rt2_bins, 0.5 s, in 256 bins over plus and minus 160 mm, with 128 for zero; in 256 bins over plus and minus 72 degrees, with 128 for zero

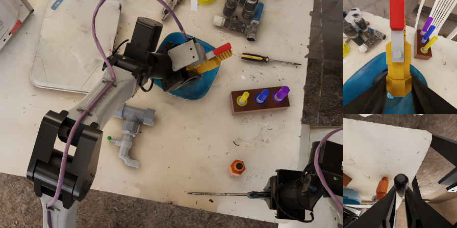R 212 -203 81, -2 32 -95, -99 -10 -2, 16. L 483 15 89, 30 -73 -62, -90 -42 6, 40. Camera 142 12 990, 23 4 -97, 17 -99 0

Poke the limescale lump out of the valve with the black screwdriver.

0 134 132 97 130 129 128 255 124 128 129 126 149 147 255
